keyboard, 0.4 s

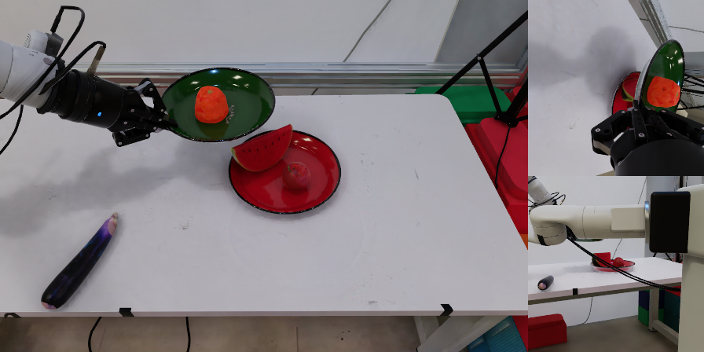R -182 448 509, 61 69 39, 59 -72 36, 6. Camera 627, -1 76 65, 100 2 0

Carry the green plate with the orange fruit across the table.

> a93 r2 s18 q7 x6
